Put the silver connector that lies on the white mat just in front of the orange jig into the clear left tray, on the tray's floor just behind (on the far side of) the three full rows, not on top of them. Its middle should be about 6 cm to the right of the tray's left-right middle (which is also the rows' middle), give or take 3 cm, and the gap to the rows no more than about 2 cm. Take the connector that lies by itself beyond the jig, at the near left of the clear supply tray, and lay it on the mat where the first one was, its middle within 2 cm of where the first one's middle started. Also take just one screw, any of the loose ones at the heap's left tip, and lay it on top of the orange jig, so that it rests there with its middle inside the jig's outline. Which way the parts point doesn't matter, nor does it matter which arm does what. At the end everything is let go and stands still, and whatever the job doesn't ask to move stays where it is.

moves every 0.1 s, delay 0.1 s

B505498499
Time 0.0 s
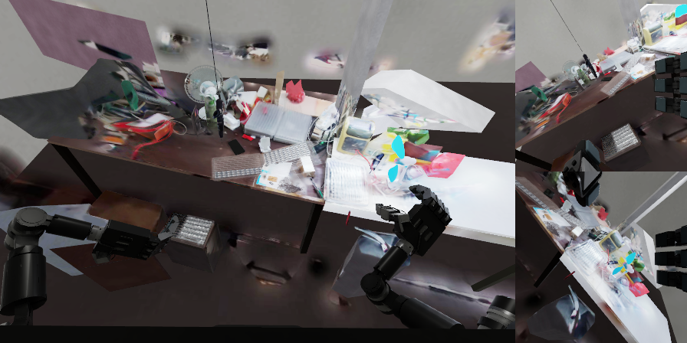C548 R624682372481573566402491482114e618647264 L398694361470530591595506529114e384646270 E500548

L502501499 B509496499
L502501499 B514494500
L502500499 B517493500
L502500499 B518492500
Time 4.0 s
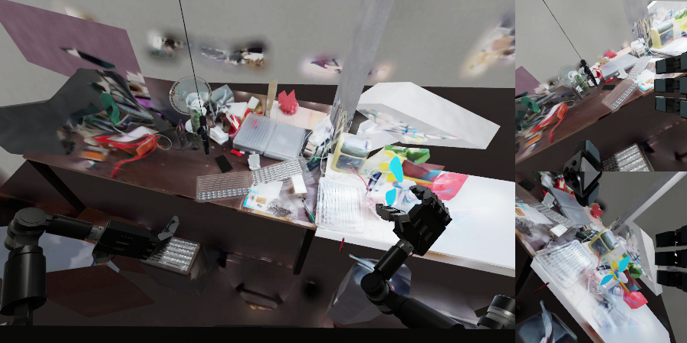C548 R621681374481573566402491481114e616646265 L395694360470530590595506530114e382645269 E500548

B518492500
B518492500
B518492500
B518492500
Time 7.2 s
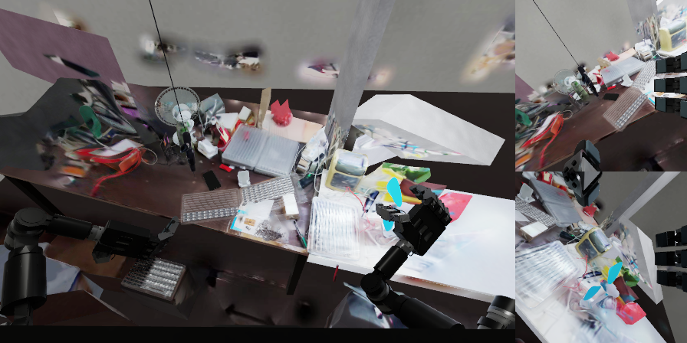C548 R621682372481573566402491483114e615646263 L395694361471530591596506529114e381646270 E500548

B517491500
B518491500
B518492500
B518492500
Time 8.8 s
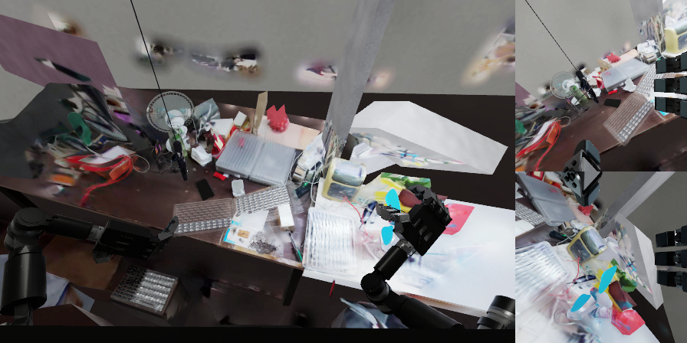C548 R619680371481573566402491483114e612645262 L393693360471530591596506529114e379644269 E500548

B518492500
B518492500
B518492500
B518492500
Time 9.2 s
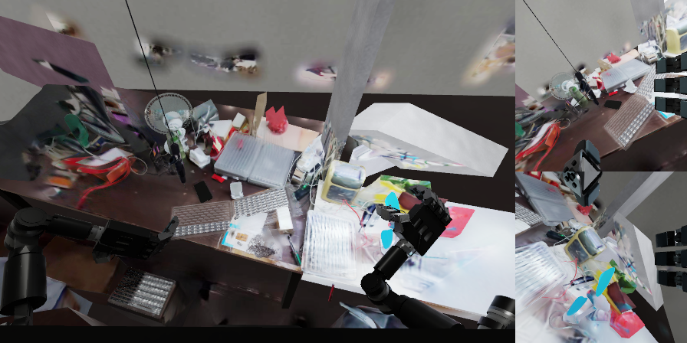C548 R619681374481573566402491483114e613646265 L394694363471530591596506529114e379645272 E500548

B518492500
B518492500
B518492500
B518492500
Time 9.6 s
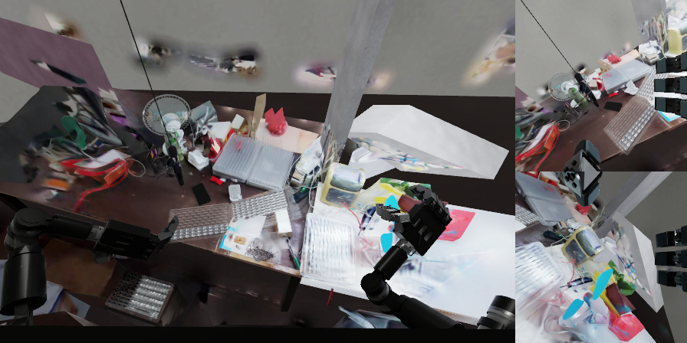C548 R622678370481573566402491482114e616643260 L396691356470530590595506530114e383642265 E500548

B518491500
B518491500
B518491500
B518492500
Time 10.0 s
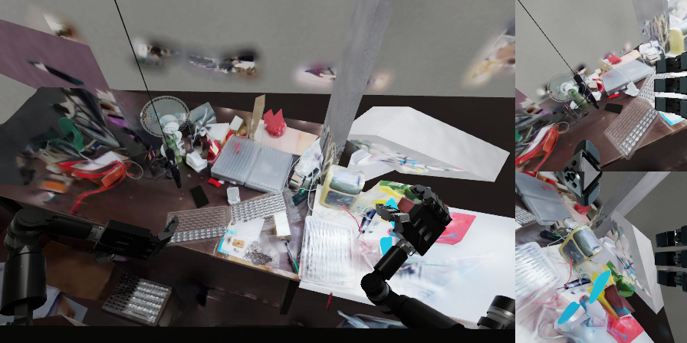C548 R624680375481573566402491483114e618644266 L399692363471530591596506529114e384644272 E500548

B518492500
B518492500
B518492500
B518492500
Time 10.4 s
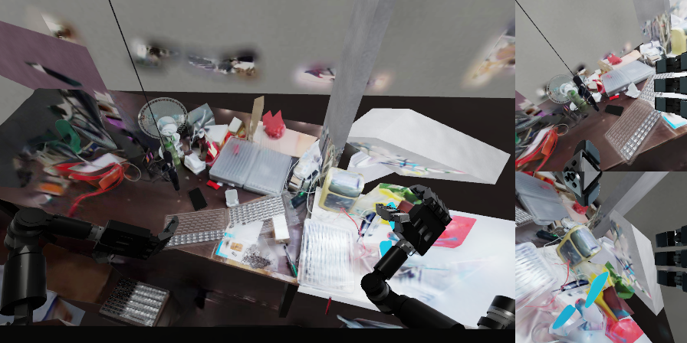C547 R621680377481573566402491483114e614644267 L395692365471530591596506529114e381644274 E500548

B517492500
B517492500
B517492500
B518492500
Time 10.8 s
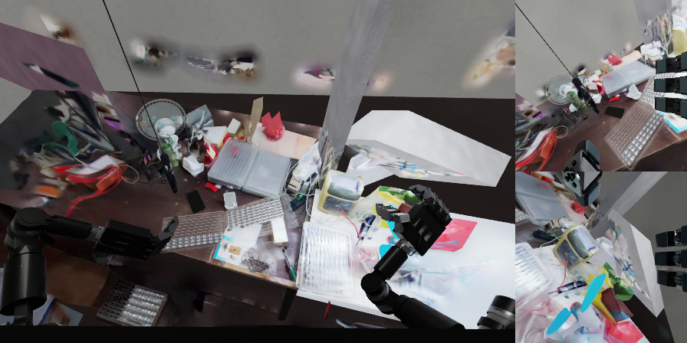C548 R623680374481573566402491482114e617645265 L397693362471530591596506529114e383644271 E500548

B518492500
B518491500
B518491500
B518491500
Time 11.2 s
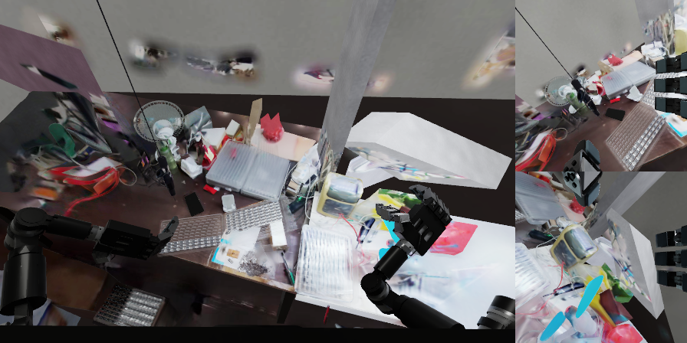C548 R619679372482573566402491483114e612643262 L393691361471530591596506528114e378643270 E500548

B518492500
B518492500
B518492500
B518492500
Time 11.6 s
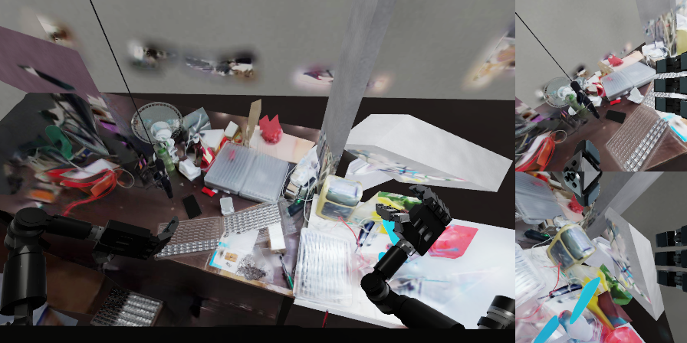C548 R621681372481573566402491482114e615646263 L395693360471530591596506529114e381645269 E500548

B513494500
B509496500
B505497500
hold
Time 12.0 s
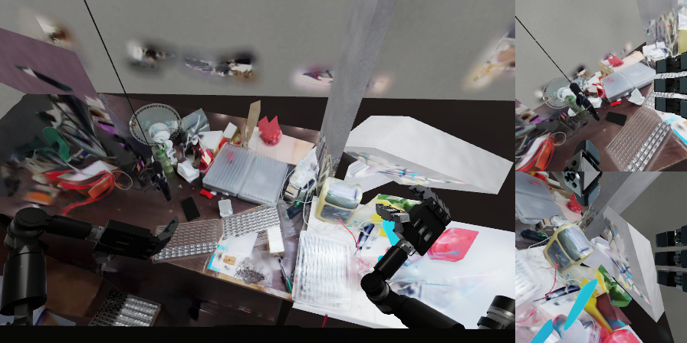C548 R621682371481573566402491482114e615647262 L395695358470530590595506530114e382646267 E500548

hold
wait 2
L501500501e500500501
L505501503500499497500e502500503
L512502507499498494500e504499506
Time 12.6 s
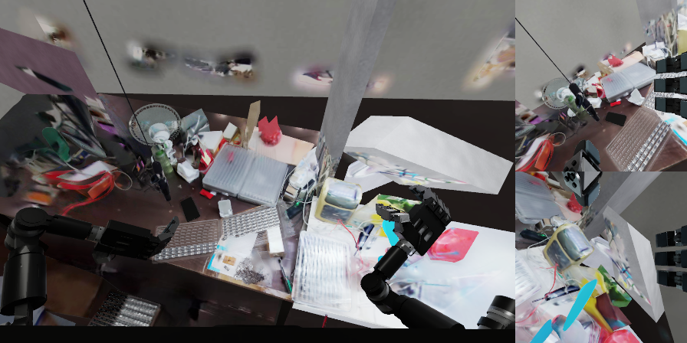C548 R621682371481573566402491482114e615647262 L396695358470531590595506529114e382646267 E500548

L518502511498498491500e505499511
L523502513498498489500e506498514
L528502516498497487500e508498515
L532502518497496485500e509497518
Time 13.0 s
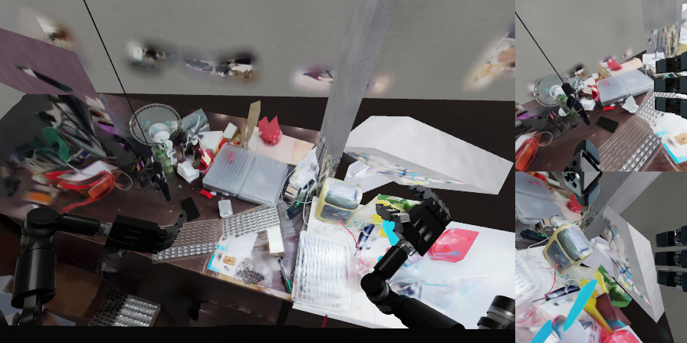C548 R621682371481573566402491482114e615647262 L404697362472538588594493533114e384646272 E500548

L536501520495496484500e511496521
L538500521494495483500e511494523
L541499522494494482500e512493524
L542499521493494482500e513491525
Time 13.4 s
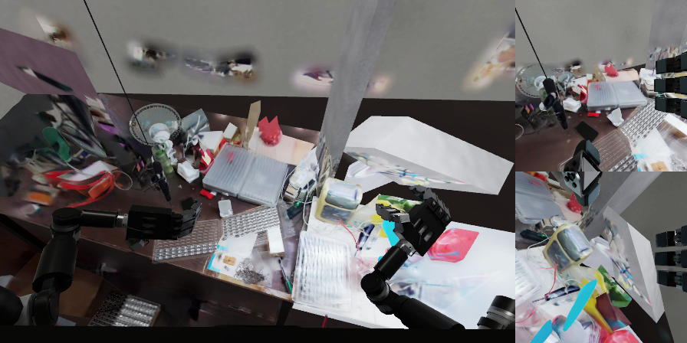C548 R621682371481573566402491482114e615647262 L422697372478552582586471542114e389643282 E500548

L543499520491495482500e513489527
L543500518490495483500e512488528
L543498518489494484500e513487527
L541499515488494486500e513485526
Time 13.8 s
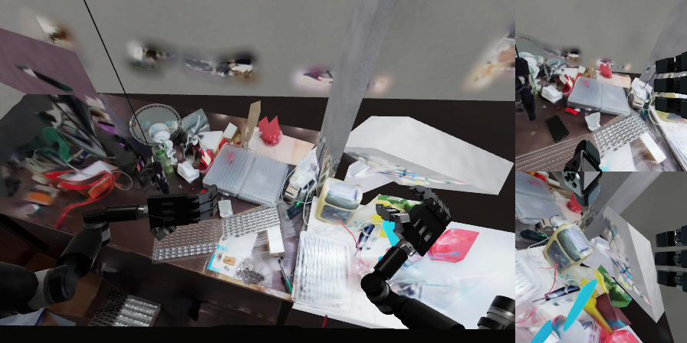C548 R621683371481573566402491482114e615647262 L440698379487569571573458554114e395638293 E500548

L538500512487494488500e512484525
L536501509486494489500e511482526
L532502507486494490500e510481526
L527504503486495492500e509479526
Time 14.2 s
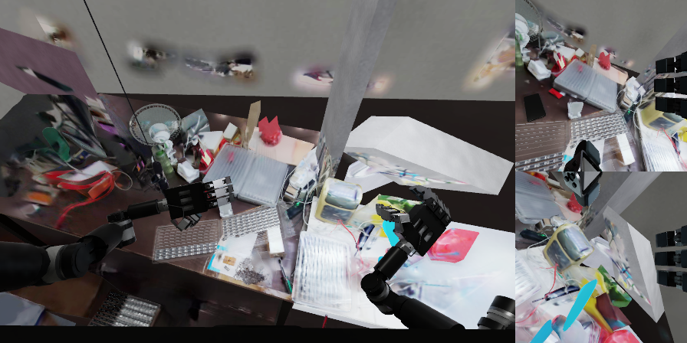C548 R621683371481573566402491482114e615647262 L454699382493582557561458567114e399632302 E500548

L523506499485495494500e509480523
L519505498486495496500e508481519
L515506497486495498500e507481518
L511507495487495499500e507481517
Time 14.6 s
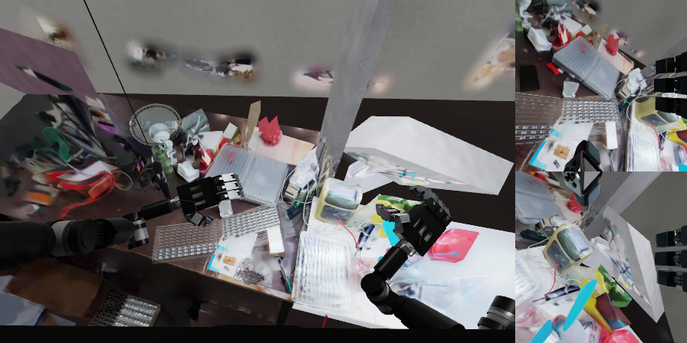C548 R621683371481573566402491482114e615647262 L464702382497593537552470580114e403624312 E500548

L506507494488495500500e505482515
L503506493489496500500e504483513
L501506493491497501500e503486511
L499505493492497502500e503487509
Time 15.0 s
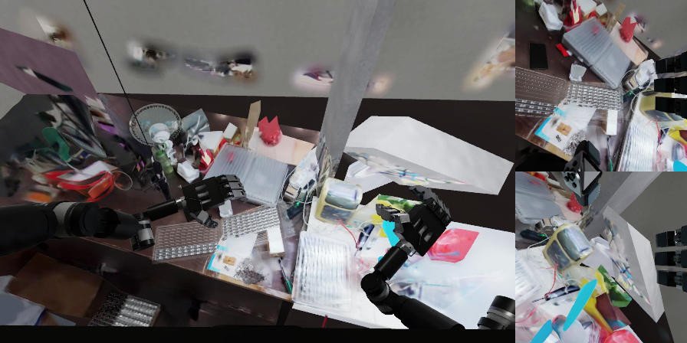C548 R621683371481573566402491482114e615647262 L466705378495598520547485587114e405617318 E500548

L498504494494497502500e503489507
L499503496496498501500e501494504
L499501498e500498502
Le500499501
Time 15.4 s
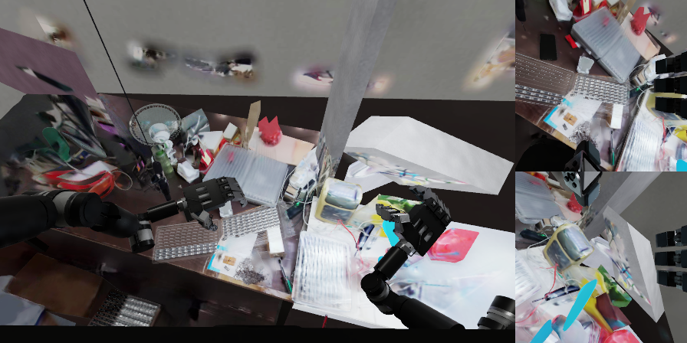C548 R621683371481573566402491482114e615647262 L466707376493599511544493590114e406613321 E500548

hold
hold
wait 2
L500506500499500500460
L500512500499500500460
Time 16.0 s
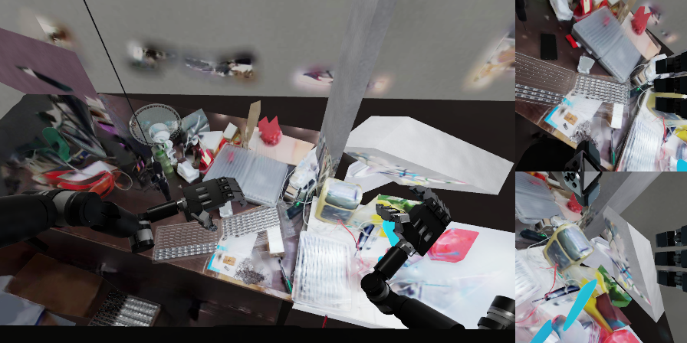C548 R621683371481573566402491482114e615647262 L466707376493599511544493590092e406614320 E500548

L500515500500500500460
L500516499500500500460
L499517497500500501496
L499516496500499503486
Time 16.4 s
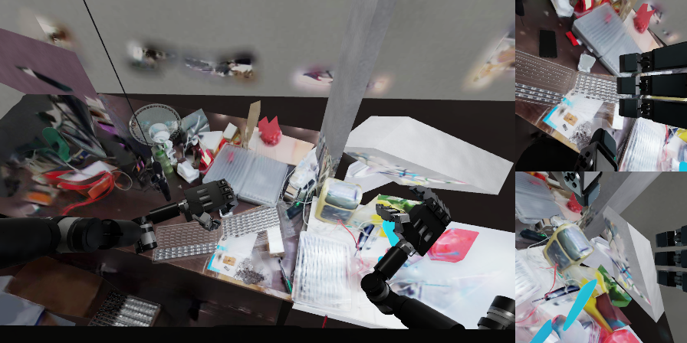C548 R621683371481573566402491482114e615647262 L466712377493599510543494590025e406624311 E500548

L500511497500501500505
L501510499
L500514500
L500512501
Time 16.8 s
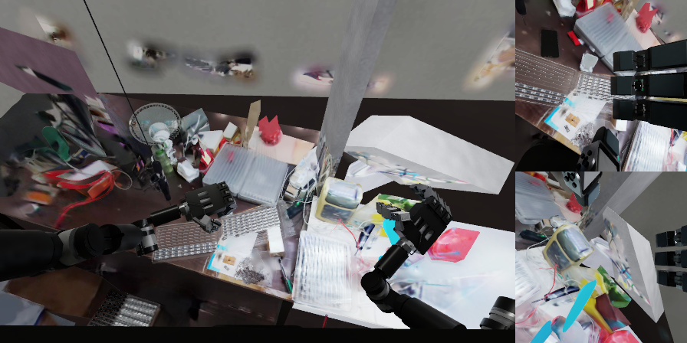C548 R621681371481573566402491482114e617649261 L466716376492599511544494590019e407629309 E500548

L500512500
R500495500 L500513500
R500495500 L500515500
R500496500 L500515500
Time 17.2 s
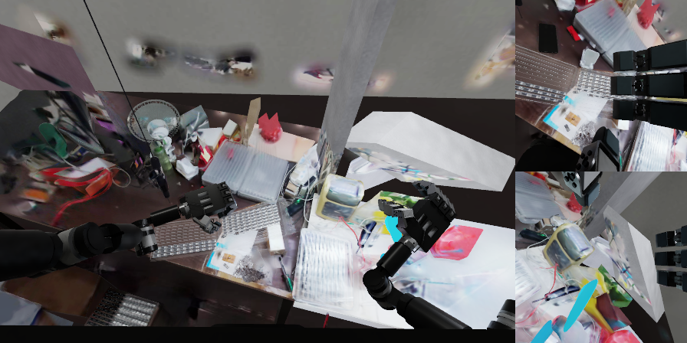C548 R616674367482573566402491483114e612646256 L461713374493599510545494589019e400626307 E500548

R500495500 L500515500
R500495500 L500515500
R500494500 L500516500
R500494499 L500516500
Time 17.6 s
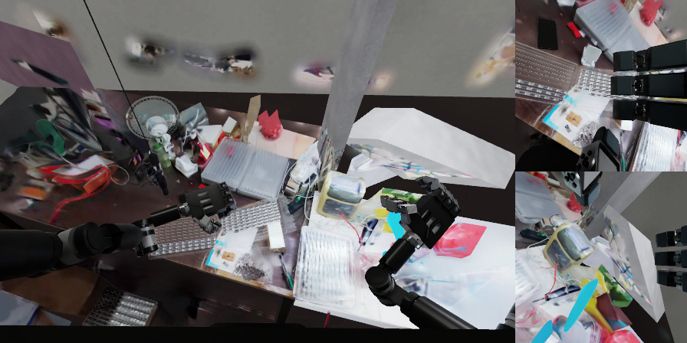C548 R621669372481573566402491482114e621646259 L465714376492599510544494590019e406626310 E500548

R500495499 L500511500
R500494500 L500510500
R500492500 L500513500
R500495500 L501516500
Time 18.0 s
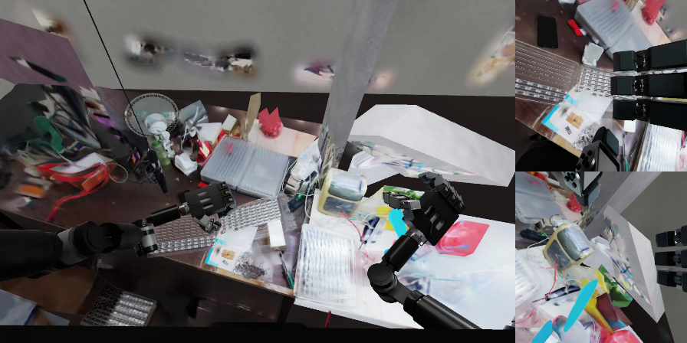C548 R620662374481573566402491483114e622643260 L465712379492599510545494589019e405624313 E500548

R500496500 L501515500
R500495499 L500515500
R500494499 L500515500
R500494500 L500516500
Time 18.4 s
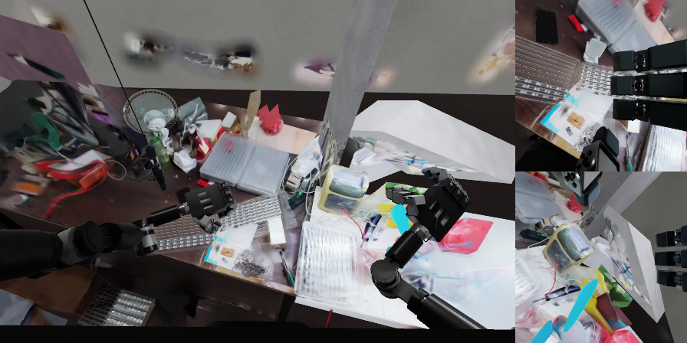C548 R620658373481573566402491482114e624645259 L465714378492599510544494590019e405626312 E500548

R500495500 L500516500
R500494500 L500511500
R500494500 L500510500
R500493499 L500513500
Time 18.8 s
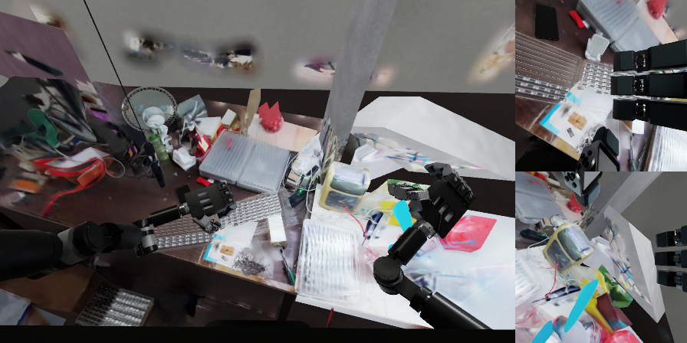C547 R620655374481573566402491482114e626646260 L465715379492599510544494589019e405628313 E500548

R500495499 L500516500
R500496500 L500516500
R500496500 L500515500
R500495500 L500515500
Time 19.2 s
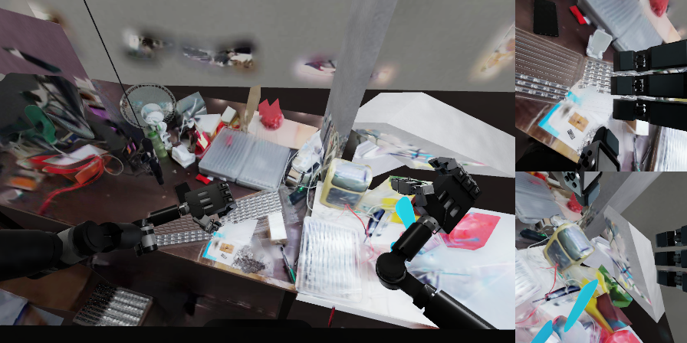C548 R618647373482573566402491483114e625644258 L463713380493599510545494589019e403625314 E500548

R500494500 L500515500
R500494499 L500515500
R500494499 L500511500
R501495500 L500511500
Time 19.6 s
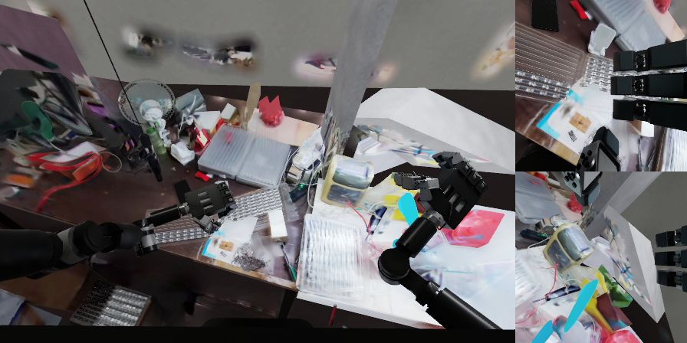C548 R620641373481573566402491483114e628644259 L465713379492599510545494589019e405625313 E500548

R501493500 L500513500
R500495500 L500515500
R500496500 L500515500
R500496499 L501516500
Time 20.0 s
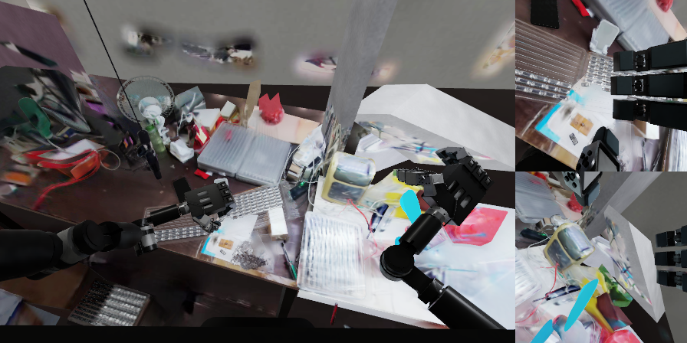C548 R619640372481573566402491482114e628647258 L464717378492599511544494589019e404629312 E500548

R500495499 L500516500
R500494500 L500515500
R500494500 L500515500
R500494499 L500511500
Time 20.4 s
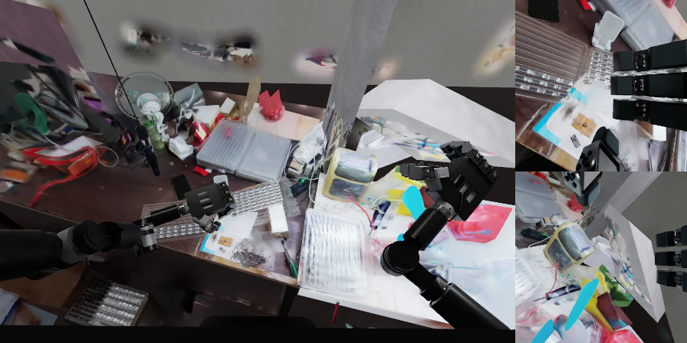C549 R619634370481573566402491482114e628645256 L463716375492599510544494589019e404628309 E500548

R500494500 L501506494500501500500
R500494500 L501503488500503500500
R500495499 L501503486500503500500
R500496500 L501503486500503500500
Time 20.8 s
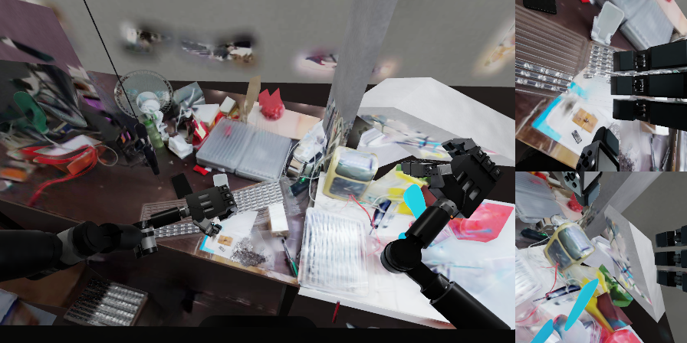C548 R620628373481573566402491482114e629642260 L466713374493599511547494588019e404624312 E500548

R500498500 L501503487499503500500e492493508
L502502488499503500500
L501503488500503500500
L500502492
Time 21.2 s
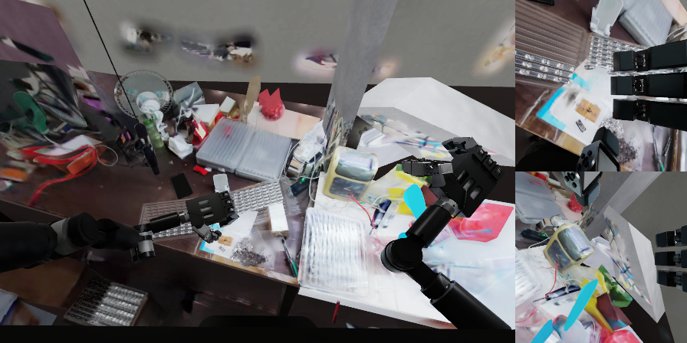C548 R619627373481573566402491482114e629642261 L466714368494599510551494586019e402622315 E500548

L500502492500502500500
L501502492500503500500
L501502492
L501502492500502500500
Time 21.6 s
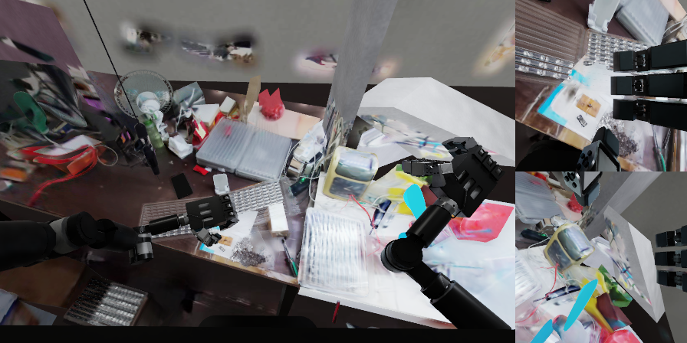C548 R620627373481573566402491482114e629642261 L466715366494599511553494584019e401621315 E500548

L501502493
L500502494500502500500
L500501495
L501501495
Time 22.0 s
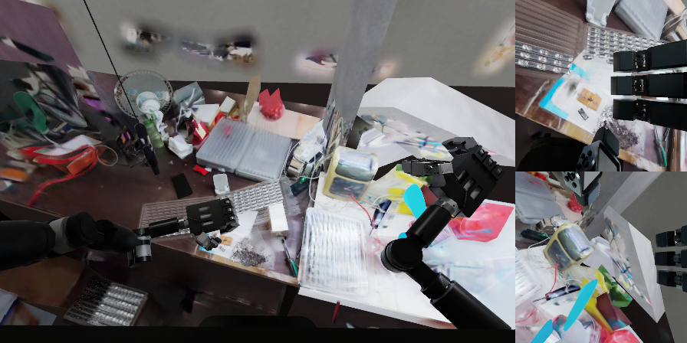C548 R620627373481573566402491482114e629642261 L467716362494599511556494583019e401621315 E500548

L501501496500501500500
L500501496
L500502496
L500501497499501500500
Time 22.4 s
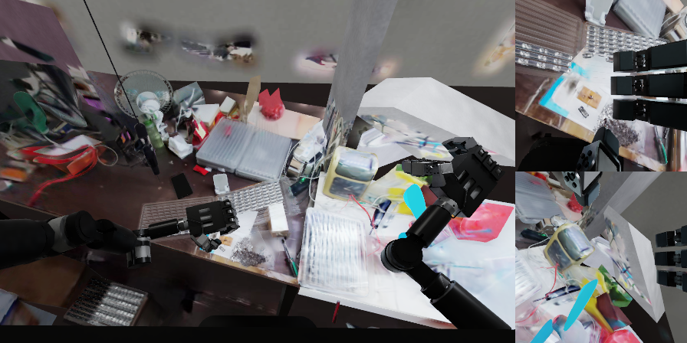C548 R620627373481573566402491482114e629642261 L467716361494599511557494582019e400621316 E500548

L500501497
L501501497
L500501498500501500500
L500501498
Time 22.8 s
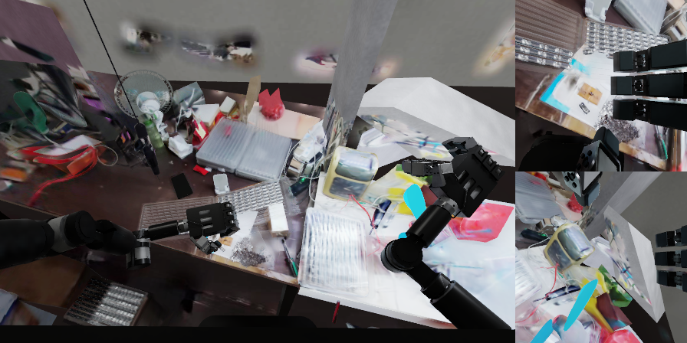C548 R620627373481573566402491482114e629642261 L467716359494599510558495582019e400621316 E500548

L500501498
L500501498
L500501498500501500500
L500501498
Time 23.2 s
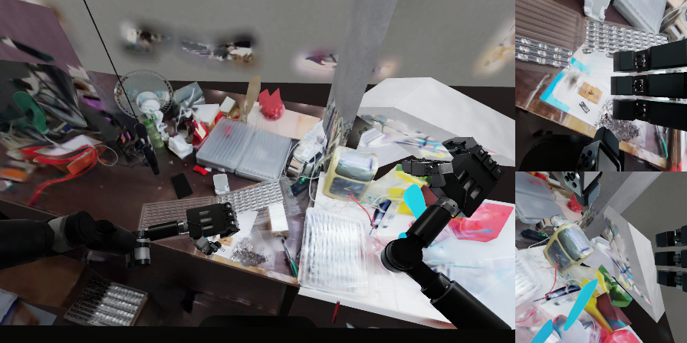C548 R620627373481573566402491482114e629642261 L467716358495599510559495581019e400621316 E500548

L501500498
L500501497
L500501498
L500501499500501500500
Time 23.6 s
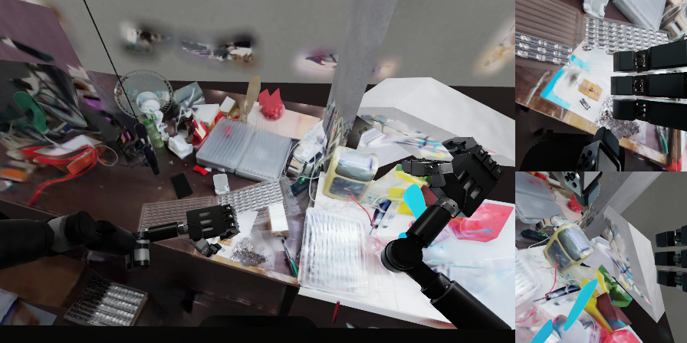C548 R620627373481573566402491482114e629642261 L467717357494599510559495581019e400621316 E500548

hold
hold
hold
hold
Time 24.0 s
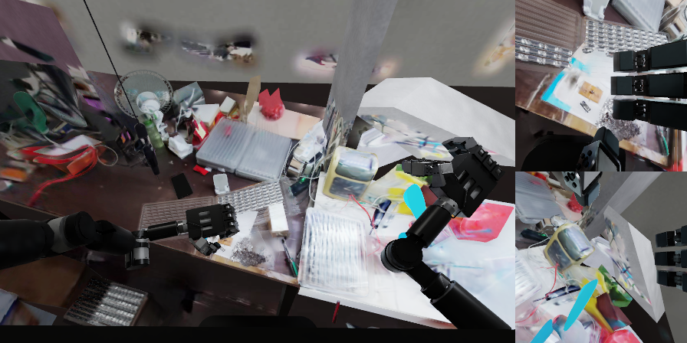C548 R620627373481573566402491482114e629642261 L467717358494599511559495580019e400621315 E500548

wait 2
Le511502495
Le519508484
Le516513477
L503498500e505516474
L511490502501501497500e494516474
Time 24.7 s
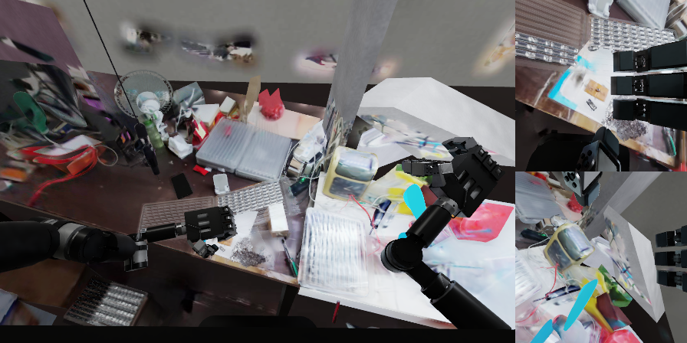C548 R620627373481573566402491482114e629642261 L462721357489599510559498581019e404625310 E500548

L519484500500502495500
L524482498500502494500
L524483500500502493500e495510485
L522484501499502493500e490514482
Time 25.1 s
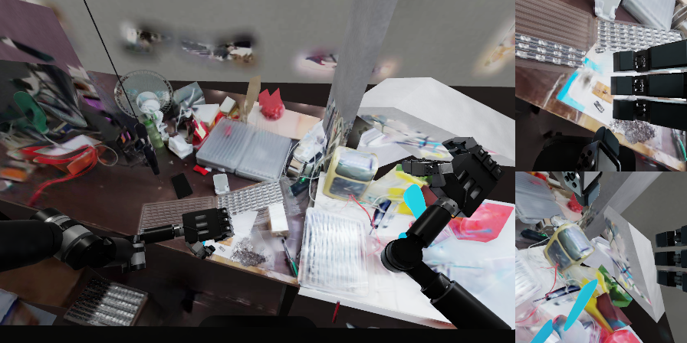C548 R620627373481573566402491482114e629642261 L461721357489599512558497581019e404626308 E500548

L526482495498503493500
L526483493498503493500
L526482495499503493500e500504494
L527482495498503492500e499505493
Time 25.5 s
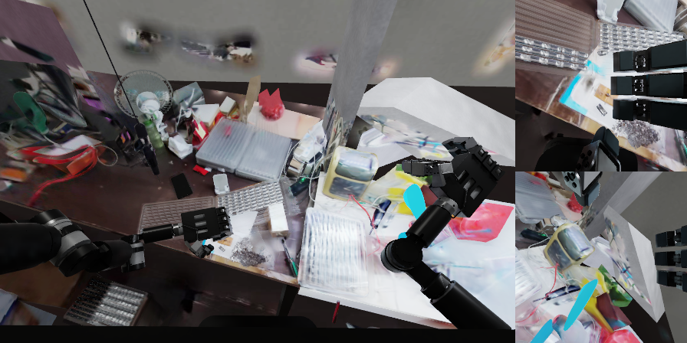C548 R620627373481573566402491482114e629642261 L460722358487598512558498582019e402627305 E500548

L528482494497503492500
L520488495499503495500
L512492496500502497500
L507496498
